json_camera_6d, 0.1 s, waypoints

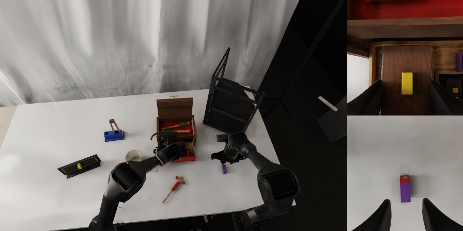R 255 221 1029, 2 57 82, 100 -7 3, 36. L -20 181 1100, -9 15 98, 100 0 9, 54. Camera 1057, -1 -57 -82
{"right": {"position": [0.255, 0.221, 1.029], "rotation": [-0.074, -0.819, 0.569, 0.997, -0.070, 0.029], "gripper": 0.036}, "left": {"position": [-0.020, 0.181, 1.100], "rotation": [-0.010, -0.989, 0.150, 0.996, 0.003, 0.090], "gripper": 0.054}}

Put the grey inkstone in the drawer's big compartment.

{"right": {"position": [0.255, 0.221, 1.029], "rotation": [-0.074, -0.820, 0.568, 0.997, -0.067, 0.033], "gripper": 0.037}, "left": {"position": [-0.015, 0.180, 1.109], "rotation": [-0.025, -0.989, 0.147, 0.997, -0.013, 0.082], "gripper": 0.014}}
